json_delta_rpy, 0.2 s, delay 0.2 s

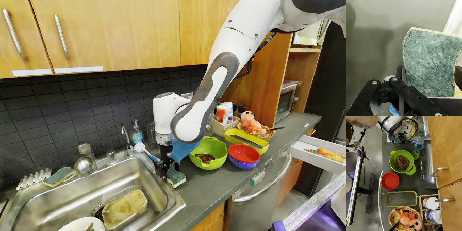R 417 412 193, 0 -1 -100, -39 92 -1, 72. Camera -16 584 630, 85 -39 -35, -44 -90 -6

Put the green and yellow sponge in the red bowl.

{"arm": {"position": {"x": 0.3, "y": -2.2, "z": 6.8}, "rotation": {"roll": -0.2, "pitch": 0.3, "yaw": -0.2}, "grip": 0.37}}
